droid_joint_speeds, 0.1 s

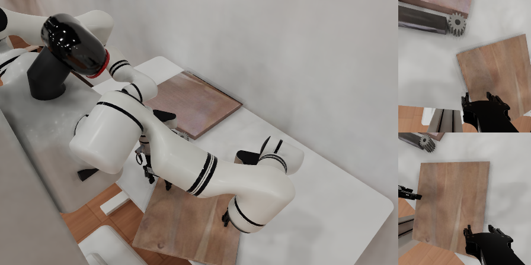R joints 23 75 -125 -74 78 73 -23, 248 -331 43, -12 14 -98, 57 -80 -19, 59. L joints -78 -113 160 80 -70 -56 -108, 193 -60 46, -5 -20 -98, 21 -96 18, 59. Camera -174 -562 894, 52 47 -71, 68 -73 1

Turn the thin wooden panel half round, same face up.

[0.58, 0.27, -0.12, 0.73, 0.06, 0.14, -1.05, 0.00, 0.10, -0.25, -0.03, 0.23, 0.55, -0.18, -1.48, 0.00]
